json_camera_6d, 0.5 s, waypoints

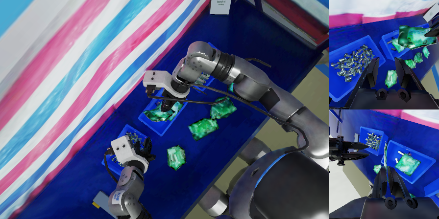R -2 -3 758, -38 57 73, 18 -73 66, 5. L -63 95 778, 12 -54 83, 84 -39 -37, 33. Camera 890, 0 -14 -99
{"right": {"position": [-0.002, -0.003, 0.758], "rotation": [-0.905, -0.385, -0.179, 0.179, -0.729, 0.661], "gripper": 0.005}, "left": {"position": [-0.063, 0.095, 0.778], "rotation": [-0.528, -0.745, -0.407, 0.841, -0.392, -0.374], "gripper": 0.033}}

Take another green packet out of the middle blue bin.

{"right": {"position": [0.004, -0.005, 0.756], "rotation": [-0.929, -0.332, -0.165, 0.151, -0.744, 0.651], "gripper": 0.000}, "left": {"position": [-0.064, 0.095, 0.778], "rotation": [-0.528, -0.745, -0.407, 0.840, -0.392, -0.374], "gripper": 0.031}}
